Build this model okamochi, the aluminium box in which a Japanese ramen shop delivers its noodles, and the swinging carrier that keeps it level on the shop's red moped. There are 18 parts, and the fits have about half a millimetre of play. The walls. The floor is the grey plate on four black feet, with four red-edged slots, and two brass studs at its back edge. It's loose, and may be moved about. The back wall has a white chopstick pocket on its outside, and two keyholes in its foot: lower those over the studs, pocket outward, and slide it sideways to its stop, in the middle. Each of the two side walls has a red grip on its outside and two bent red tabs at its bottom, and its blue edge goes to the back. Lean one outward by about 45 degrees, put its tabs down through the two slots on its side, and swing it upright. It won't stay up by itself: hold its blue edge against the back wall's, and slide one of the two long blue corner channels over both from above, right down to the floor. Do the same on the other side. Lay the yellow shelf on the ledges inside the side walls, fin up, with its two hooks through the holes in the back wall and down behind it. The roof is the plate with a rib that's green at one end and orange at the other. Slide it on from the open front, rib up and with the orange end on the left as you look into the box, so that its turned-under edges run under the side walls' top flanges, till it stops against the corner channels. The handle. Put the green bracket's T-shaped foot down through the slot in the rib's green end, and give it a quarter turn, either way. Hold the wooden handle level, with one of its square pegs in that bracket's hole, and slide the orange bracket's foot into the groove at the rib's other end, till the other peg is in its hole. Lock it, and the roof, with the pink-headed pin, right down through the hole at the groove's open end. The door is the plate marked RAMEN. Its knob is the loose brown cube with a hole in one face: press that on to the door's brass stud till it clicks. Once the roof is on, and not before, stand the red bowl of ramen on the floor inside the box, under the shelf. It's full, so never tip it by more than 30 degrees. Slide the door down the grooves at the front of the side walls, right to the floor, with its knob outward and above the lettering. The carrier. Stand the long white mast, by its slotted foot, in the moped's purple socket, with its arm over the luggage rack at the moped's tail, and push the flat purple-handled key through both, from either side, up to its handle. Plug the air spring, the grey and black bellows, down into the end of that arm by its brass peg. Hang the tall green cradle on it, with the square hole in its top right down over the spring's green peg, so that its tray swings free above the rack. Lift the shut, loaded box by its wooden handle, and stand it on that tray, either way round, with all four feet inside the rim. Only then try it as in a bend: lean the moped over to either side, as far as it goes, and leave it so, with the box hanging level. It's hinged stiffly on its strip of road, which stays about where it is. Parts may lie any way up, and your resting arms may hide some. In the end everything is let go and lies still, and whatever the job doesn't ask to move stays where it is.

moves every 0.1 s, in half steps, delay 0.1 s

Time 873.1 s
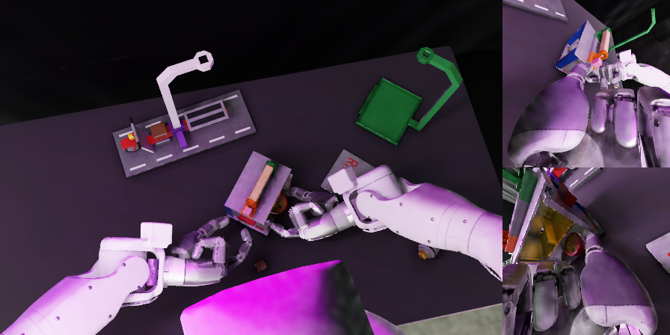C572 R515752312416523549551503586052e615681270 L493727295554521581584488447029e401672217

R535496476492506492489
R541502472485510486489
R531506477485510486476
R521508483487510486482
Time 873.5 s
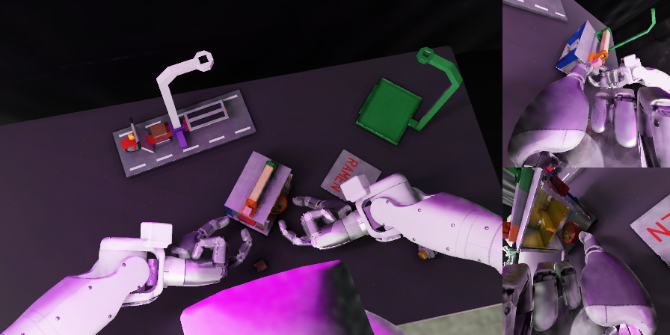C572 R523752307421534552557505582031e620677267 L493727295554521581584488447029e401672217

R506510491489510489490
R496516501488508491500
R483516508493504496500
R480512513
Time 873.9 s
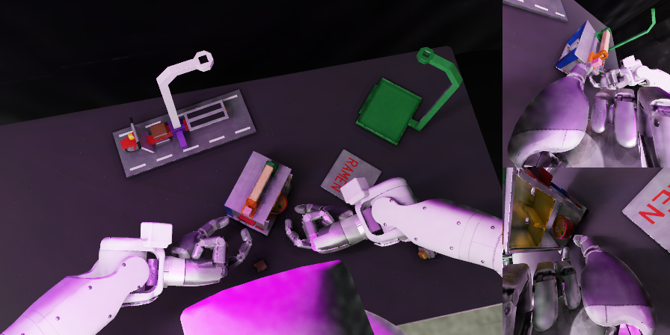C572 R522755307427543553562507578021e620677267 L493727295554521581584488447029e401672217

R488506507
R496500501
hold
hold
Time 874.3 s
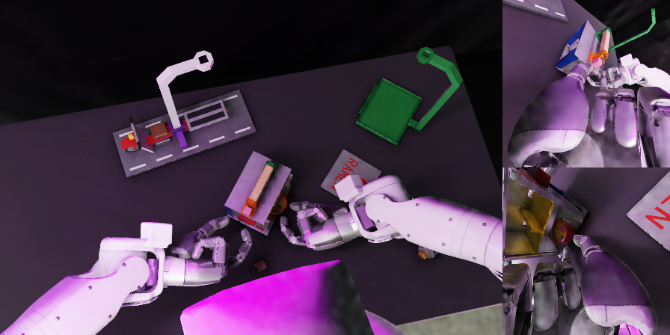C572 R521756308427543554562507578021e618679268 L493727295554521581584488447029e401672217

R490500508
R482498514
R477498517
R475500516
R475500514
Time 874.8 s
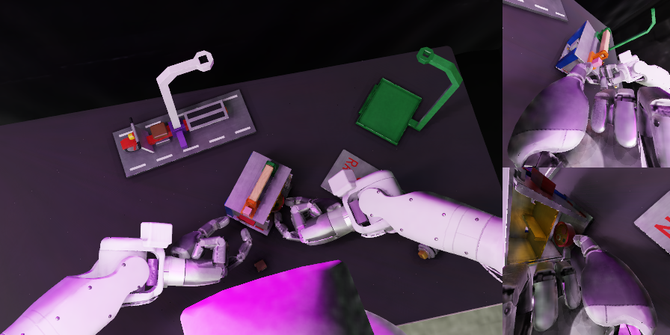C572 R516756311427543554562507578021e615680270 L493727295554521581584488447029e401672217

R478500513
R488498507e488494515
R498498501e495490511
hold
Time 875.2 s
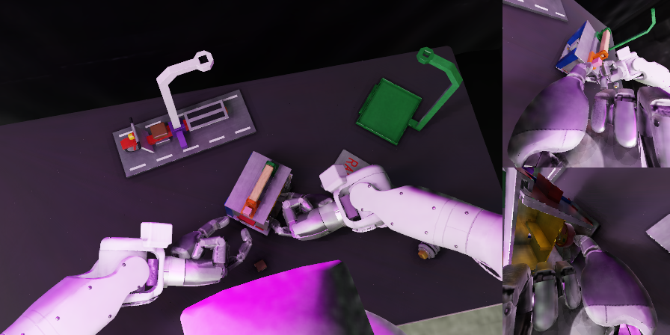C572 R514756313427543553562507578021e613680272 L493727295554521581584488447029e401672217

hold
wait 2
R510496492
R521494485
R540482476505496497500
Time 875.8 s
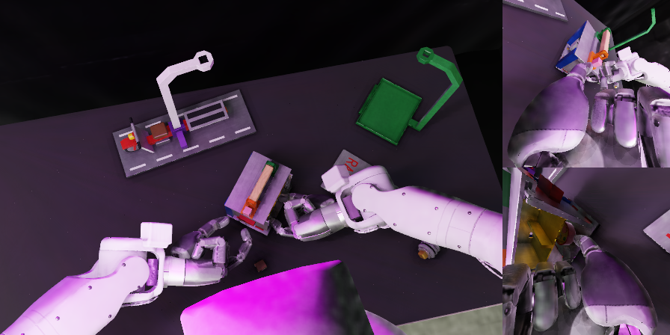C572 R516755311427543553562507578021e616678271 L493727295554521581584488447029e401672217

R554468469509494496500
R563456482537482487500
R564448493562468478500
R557448497572466478500
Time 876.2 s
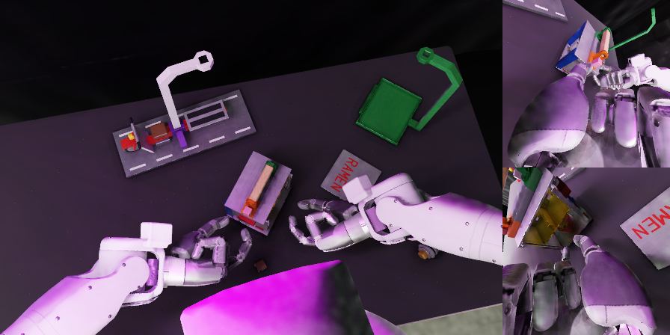C572 R528746307423535553549480585021e626669265 L493727295554521581584488447029e401672217

R551454495576464479500
R544462491578462482500
R538466492576464486500
R530472489576462487500
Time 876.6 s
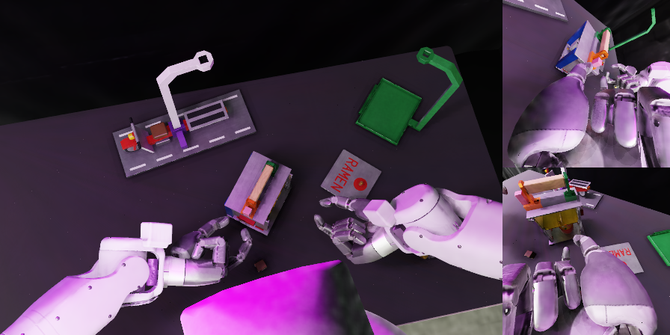C572 R537737305412517545520429567021e634659258 L493727295554521581584488447029e401672217

R526476488577462490500
R518480486577460492506
R513484483575460491506
R507490483575458491505
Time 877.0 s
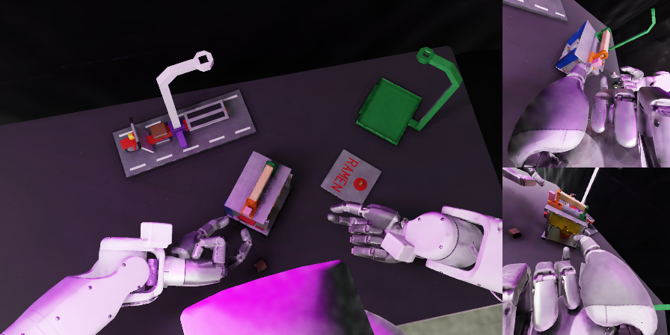C572 R541732303402503521501402518023e637655253 L493727295554521581584488447029e401672217

R501496482575458491500
R493502481574456493505
R487506480573454491500
R479510478572454488505
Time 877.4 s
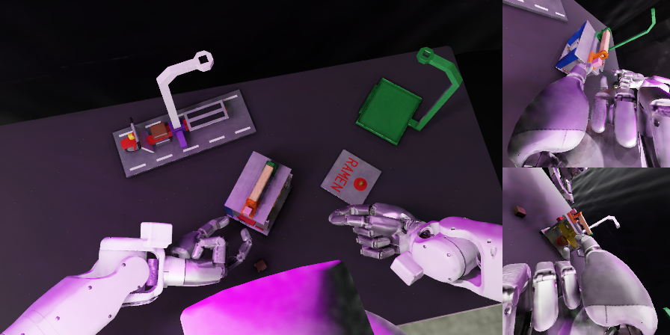C572 R540732299401507490498408461028e636657253 L493727295554521581584488447029e401672217

R475514479572454488500
R467520477572454486505
R461524475571452482500
R453528475570452478500
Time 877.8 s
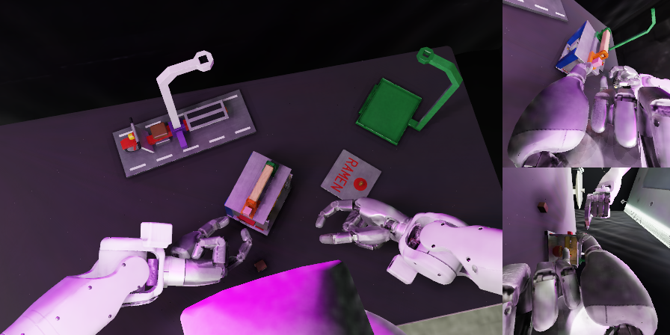C572 R533736293412531465511441420033e633661258 L493727295554521581584488447029e401672217

R447532473571454476500
R441538472568458473500
R437542473566460470500
R438540475555466473500
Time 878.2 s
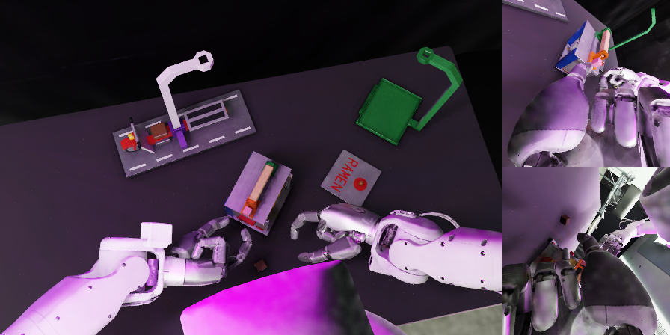C572 R521745287435568465533483407033e627666266 L493727295554521581584488447029e401672217

R444536478544474477500
R461524483527484485500
R474514489515492492500
R486508496507496496500
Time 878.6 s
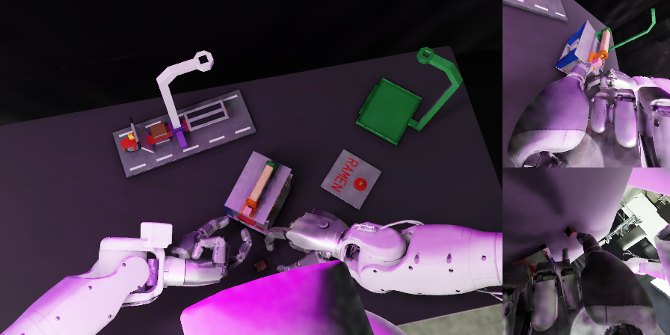C572 R513751284449582474544499410033e620669272 L493727295554521581584488447029e401672217

R494502498
hold
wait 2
R492508498
R487518494
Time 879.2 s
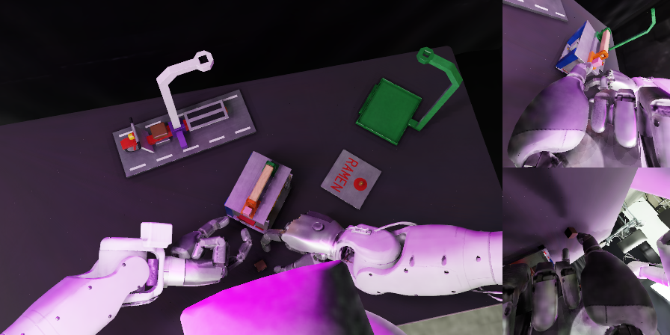C572 R511752283449582475545500410033e618671273 L493727295554521581584488447029e401672217

R480530490499502502500
R474538489
R480528490
R488518492
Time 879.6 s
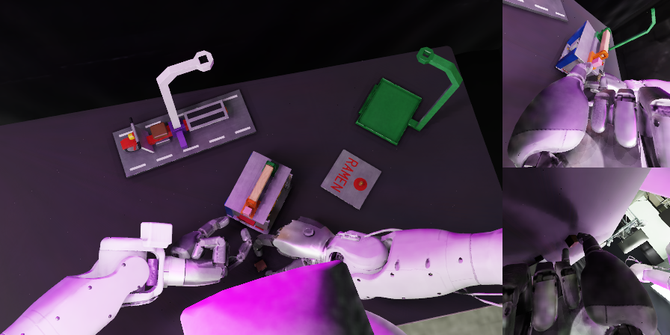C572 R507758281449582475544500410033e613675275 L493727295554521581584488447029e401672217

R493508496500500500489
R492502498500500500489
R494500498500500500484
R496500499500500500490
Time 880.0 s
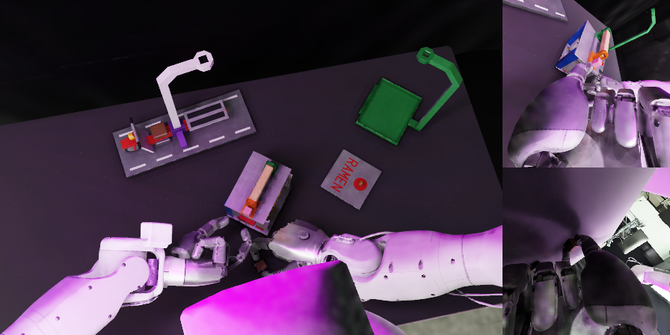C572 R506759281449582475544500410018e612677275 L493727295554521581584488447029e401672217

R500500500500500500490
R500500500500500500492
R499500502500500500492
R499500502500500500492
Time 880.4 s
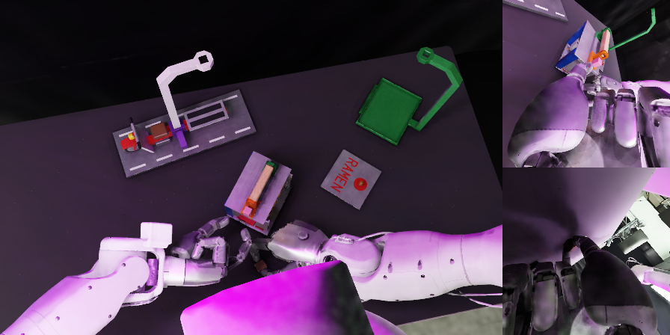C572 R506759281449582475544500410017e612676275 L493727295554521581584488447029e401672217

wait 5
R500484500
R500468500
R531452494485508502490
R558442487469514506490
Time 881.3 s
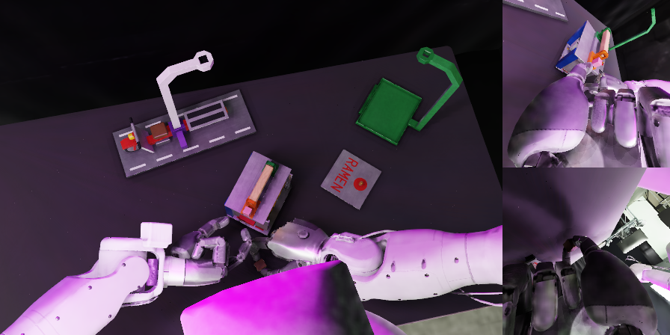C572 R508752280447580471542496410016e616672273 L493727295554521581584488447029e401672217

R580444487453520514490
R592446488439526519490
R593452492434526521490
R588454497433526525490
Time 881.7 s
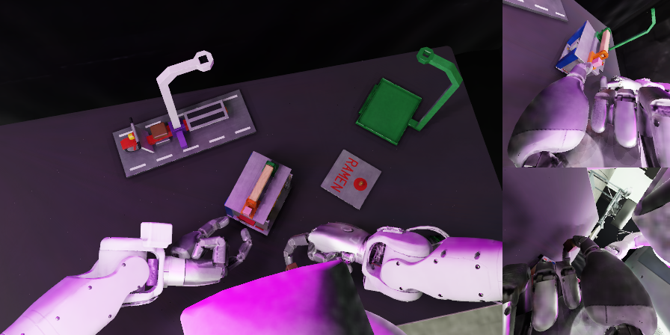C572 R526741277432555452530461413016e630662262 L493727295554521581584488447029e401672217

R583460500432526527490
R577464500434524530490
R570468502435524532490
R567472506435526534490
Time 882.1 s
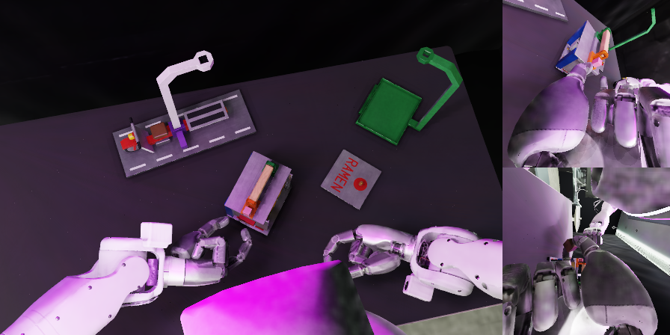C572 R542732277414510449529428437016e636657254 L493727295554521581584488447029e401672217

R562478507435526534490
R558480509436526537490
R551482512438526539490
R546486513438528539490
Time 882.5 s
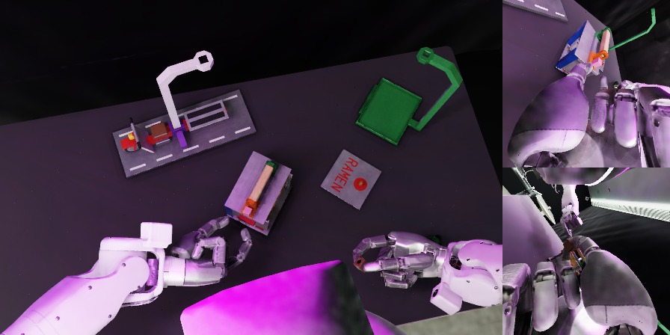C572 R555727280410465474542415469016e637658252 L493727295554521581584488447029e401672217

R541492515440528538490
R537494516442530538490
R532498519441530540490
R529502522441532540490
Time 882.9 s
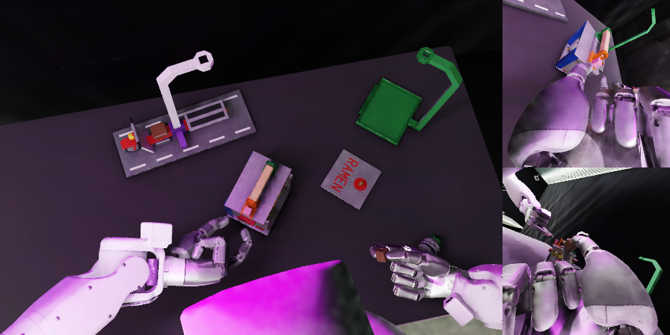C572 R563726284425437517563423494016e636662252 L493727295554521581584488447029e401672217

R522504525441532540490e498518491
R518506526443532541490e503516482
R515508529443534541490
R512512532443536541490
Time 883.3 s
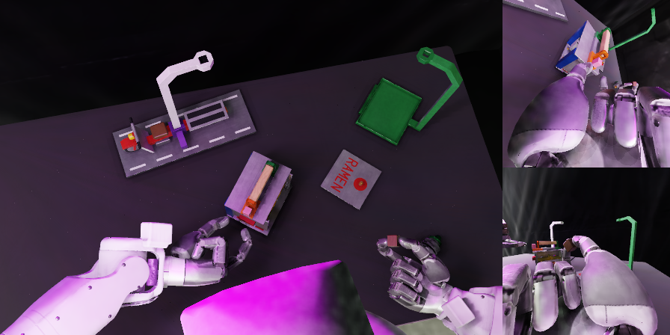C572 R568727291456436562584446504016e636665251 L493727295554521581584488447029e401672217

R509514534444536539490
R505518536444536539490
R499520541444536539490
R494522544444536539490
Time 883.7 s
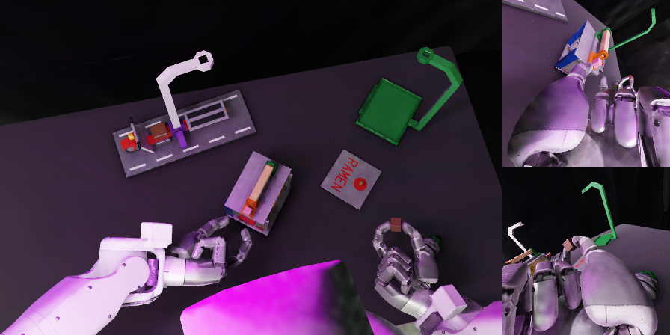C572 R569731299494463593596473495016e636666250 L493727295554521581584488447030e401672217

R492524545444536539490
R489528549444536539490
R483532554446536539490
R480534557446536539490
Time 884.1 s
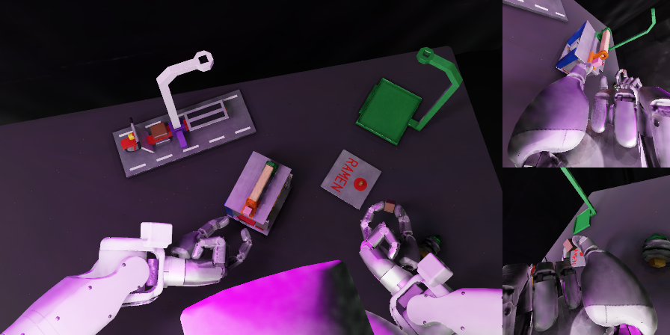C572 R568738310527508596596496473016e635668250 L493727295554521581584488447030e401672217

R474538559446534539490e492562454
R471542562448534540490e475620402
R478558558449534536490e454640394
R487566556451534534490e434640407
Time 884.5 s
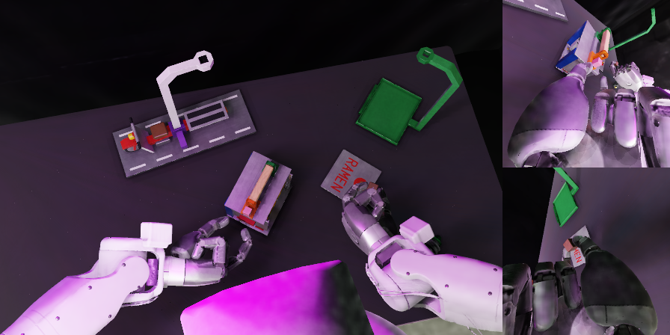C572 R560745321537542583590506457016e631679244 L493727295554521581584488447030e401672217

R503560534469524523490e443602428
R507544506490510508490e466550458
R501520498
R498504499
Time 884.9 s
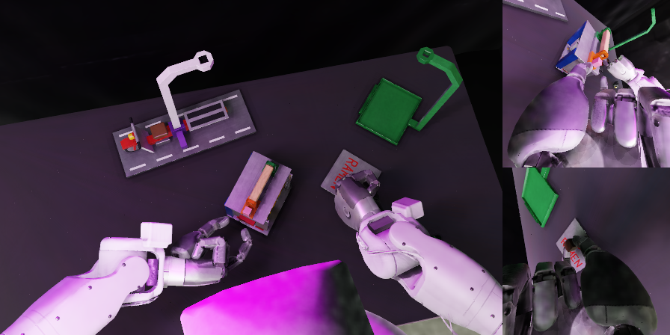C572 R560754325541557571584507446016e623694234 L493727295554521581584488447030e401672217

hold
hold
R499498502503498505490
R499498502508498508490
R502500501505500505490e494510478
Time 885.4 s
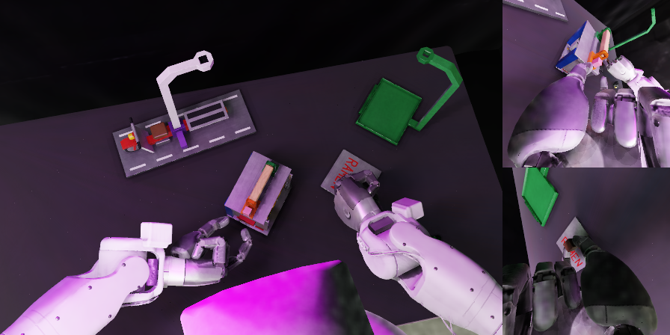C572 R560753325538556574584512447016e623695233 L493727295554521581584488447030e401672217

Re492512483
hold
hold
hold
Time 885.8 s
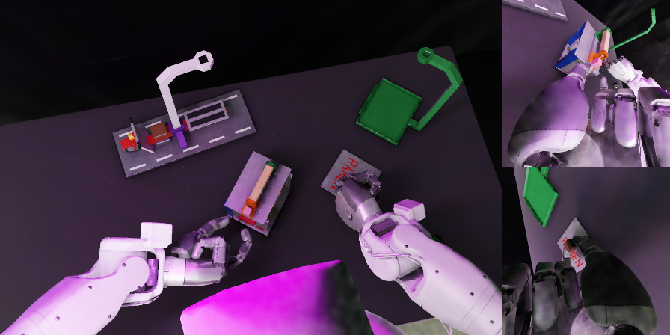C572 R560754325538556574584512447016e622696231 L493727295554521581584488447030e401672217

hold
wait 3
R498500499502498501490
hold
R500508500e483518477
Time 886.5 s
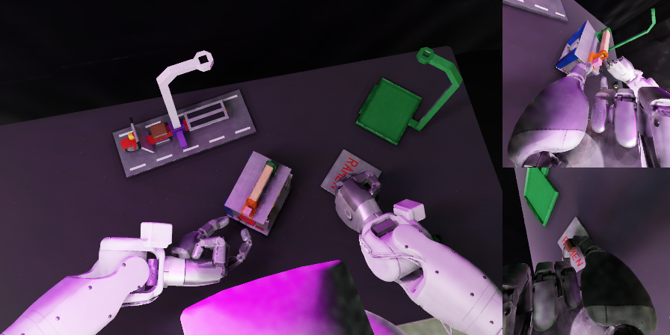C572 R560753325538556574584513448016e621696230 L493727295554521581584488447030e401672217

R500514500e475526468
R499518498
R500518500
R498516499e477520477
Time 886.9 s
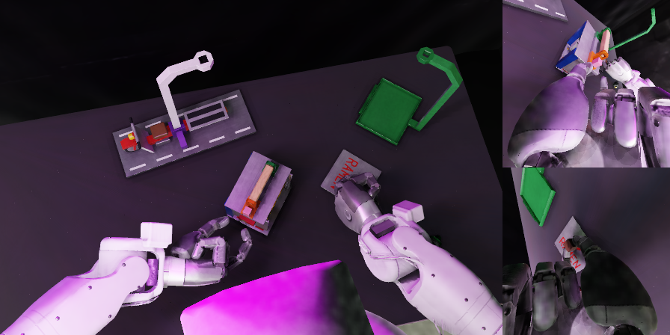C572 R560757325538556574584512448016e618700226 L493727295554521581584488447030e401672217

R498514499e472522472
R499510498
R499504498
hold
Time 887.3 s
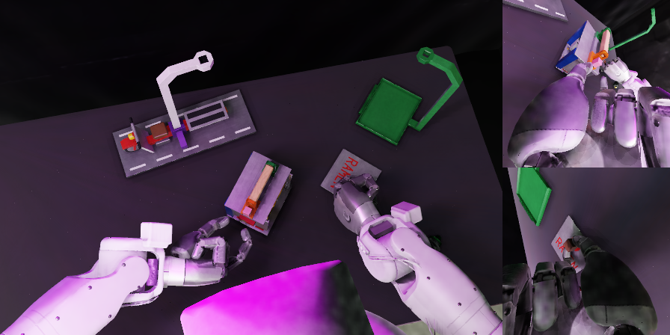C572 R560759325538555574584513448016e615702224 L493727295554521581584488447030e401672217

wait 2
R500488500
R500476500
R502472501
R500470500e491506481
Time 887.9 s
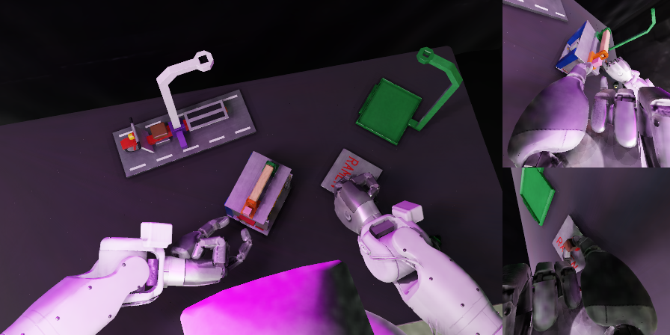C572 R560755325537555574584513448016e616702223 L493727295554521581584488447030e401672217

R500482500e487510480
hold
hold
hold
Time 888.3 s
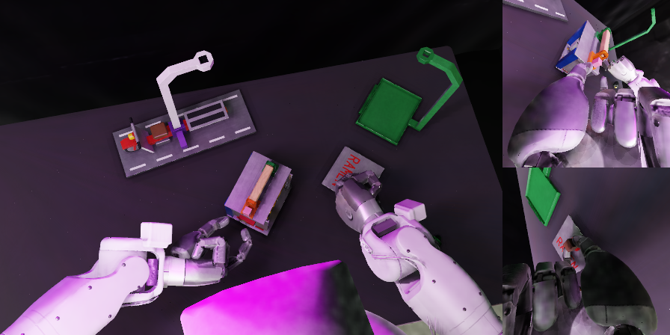C572 R560752325537555574584513448016e616701220 L493727295554521581584488447030e401672217

R498486491507496498490
R496472484514492495490
R488446470531480492490
R481424457546470490490
R476420452555462488490e547448465
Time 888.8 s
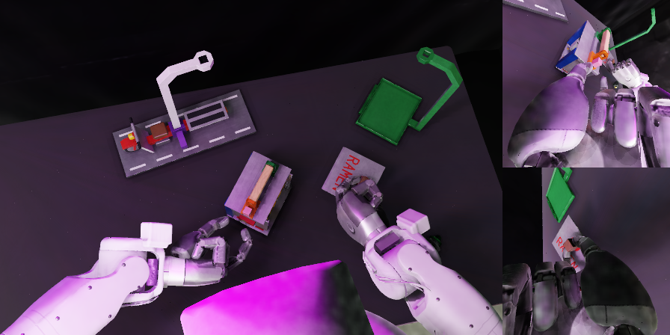C572 R558741319529535589591518464016e621696217 L493727295554521581584488447030e401672217

R471420453562460486490e541448478
R471426455562460486490
R471432461562460486490
R472438467562460484490
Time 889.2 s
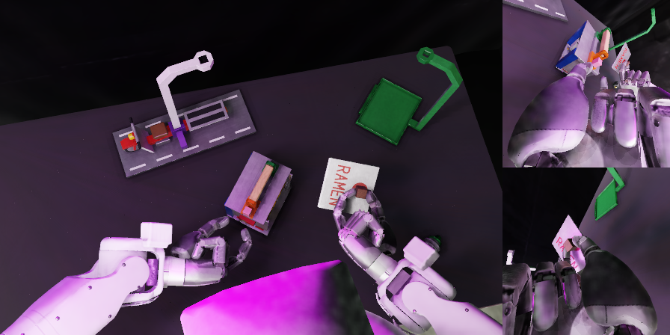C572 R551724310500487599599516502016e629687215 L493727295554521581584488447030e401672217

R473442470562458484490
R471448476561458481490
R470454479561460481490
R469460483560458479490
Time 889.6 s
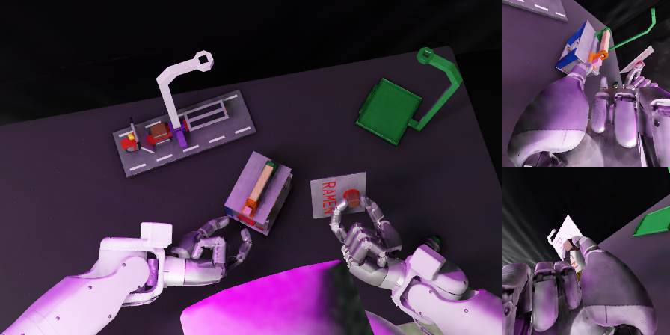C572 R543713304464444574592491538016e633679230 L493727295554521581584488447030e401672217

R473464486561458475490
R475466491566454470490e497414642
R474466495573450466490e483412632
R473470501580444457490e473408621
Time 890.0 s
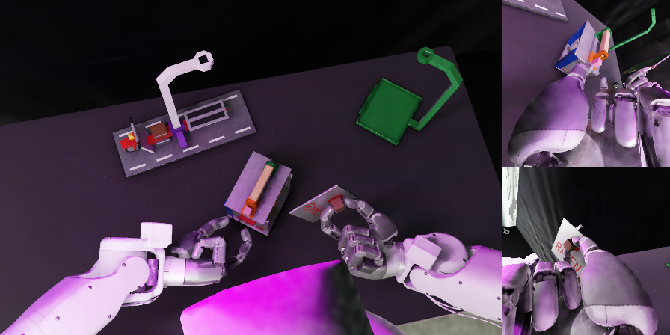C572 R536708301440431541577463551016e633667253 L493727295554521581584488447030e401672217

R469474506584442450490e473410600
R466482511584442444490e471416583
R462488519580446443490e468422570
R460498524565456445490e465432559
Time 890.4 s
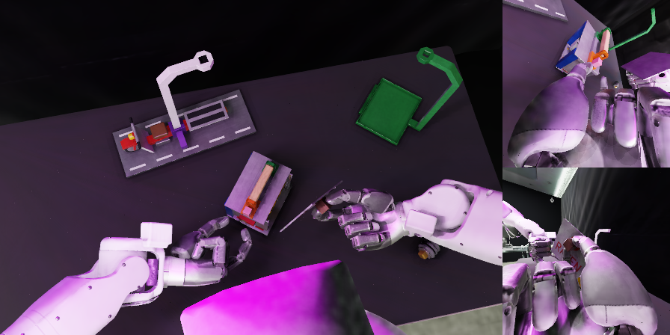C572 R530705302415449486541420544016e628655267 L493727295554521581584488447030e401672217

R459504522551464450490
R457514521545470448490
R455520527544474446490
R465530524532482457490e434438551 L513492497499506504500e502506501
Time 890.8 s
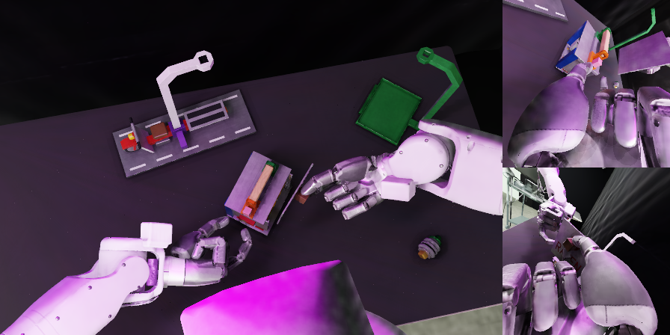C572 R521709308411496455496401516016e619642278 L493727295554521581584488447030e402673218

R473536522521488470490 L527484493499512510500e504504509
R489536511509494484490 L561474483501530521500
R498528501 L587466478502544530500
R500516500e474480514 L605484473505554536500
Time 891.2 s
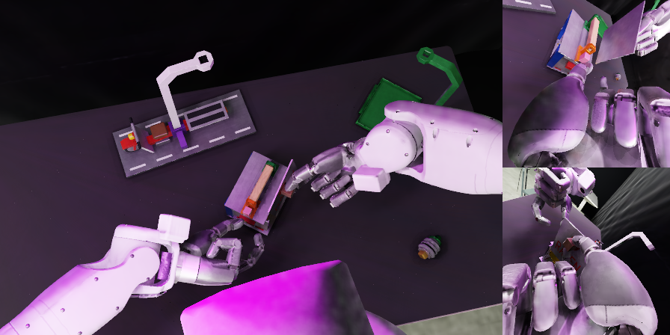C572 R518716310414512451482402507016e610636285 L504723291566530569572500431030e406672227

R498504499e472468513 L614510469504558538500
L597528472502548532500e571470621
L576536479501538525500e571460604
Re482478505 L546528490502524517500
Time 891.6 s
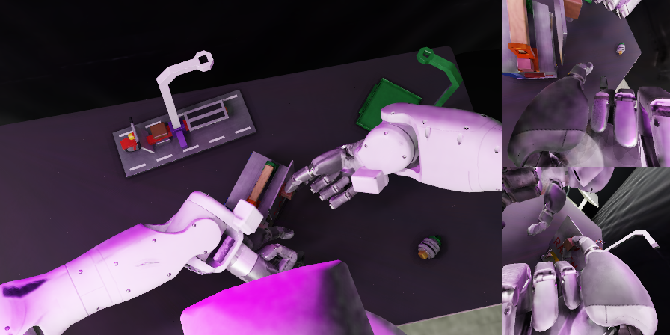C572 R518717310414512451482402507016e606632286 L525729286577548542540516410030e418669247

Re475472508 L529518491502514509500
L511510497501506504500
L504502499e506486510
Le501488504
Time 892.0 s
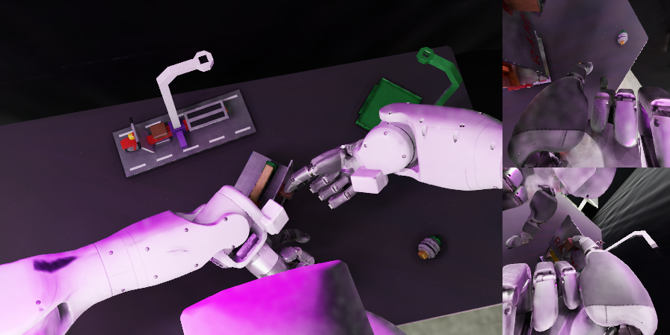C572 R517716310414512450483402507016e604631287 L528731285577550539535518408030e423667253

hold
hold
hold
hold
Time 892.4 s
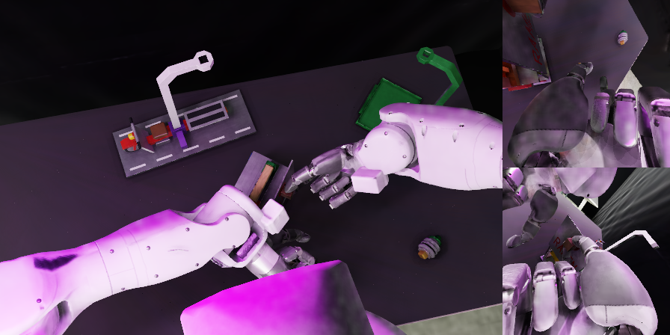C572 R518716310414512451482402507016e604630287 L528730285577550539535518408030e423666254

hold
hold
R500500500502502507490
R499502502505502514490
R500504500505502514490
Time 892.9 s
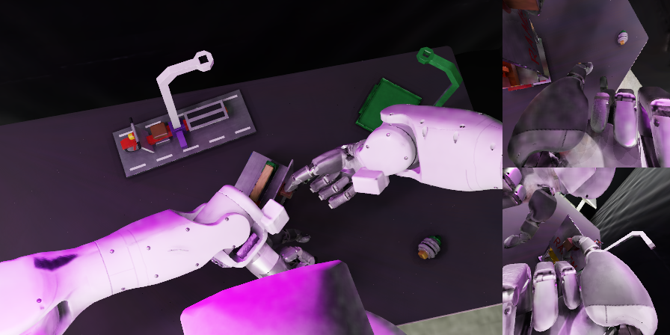C572 R517716311413508451488401505016e604631287 L528731285577550539535518408030e423666254

R499502502505504514490e495500503
R500502500502502507490e491494504
hold
hold
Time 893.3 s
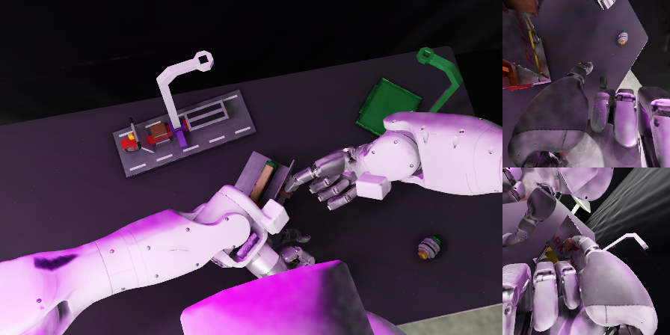C572 R517717311412504453493400503016e604632287 L528731285577550539535518408030e423666254

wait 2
R500500500
R500508500
R500516500
R500518500
R500516500e481504509
